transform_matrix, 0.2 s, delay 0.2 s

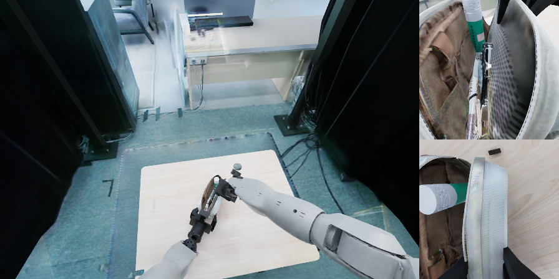R 578 -5 96, 29 22 -93, -40 -86 -33, 26. L 514 64 39, 88 -38 -30, -42 -90 -9, 77. Base. Camera 159 61 1036, 62 0 -78, 0 -100 1
right matrix: 0.870 -0.395 0.294 0.578 -0.464 -0.859 0.219 -0.005 0.166 -0.327 -0.930 0.096; gripper: 0.026
left matrix: 0.238 -0.421 0.875 0.514 -0.204 -0.903 -0.378 0.064 0.950 -0.088 -0.301 0.039; gripper: 0.077
base: 0.000 0.000 0.000

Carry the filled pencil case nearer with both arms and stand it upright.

right matrix: 0.865 -0.401 0.303 0.562 -0.472 -0.855 0.216 -0.005 0.172 -0.330 -0.928 0.133; gripper: 0.018
left matrix: 0.227 -0.433 0.872 0.499 -0.207 -0.897 -0.391 0.064 0.952 -0.092 -0.293 0.075; gripper: 0.070
